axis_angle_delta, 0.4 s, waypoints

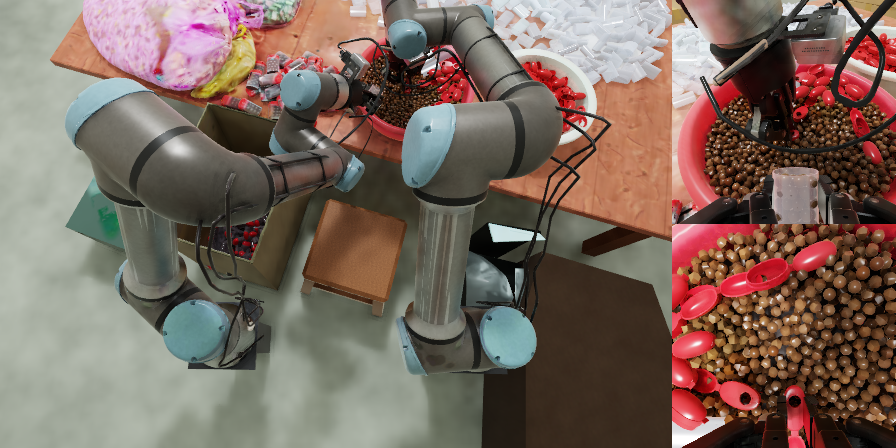R 698 -159 76, -10 -24 -97, -39 90 -18, 17. L 606 -58 152, 47 -57 -67, -77 -64 0, 37. Camera -27 38 999, 31 0 -95, 2 -100 1

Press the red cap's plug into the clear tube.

right position: 0.0 -0.2 3.3; rotation: 0.87 0.25 0.42 4.3; gripper: 0.0
left position: 0.2 -0.5 0.2; rotation: -0.75 -0.66 -0.01 0.7; gripper: 0.0
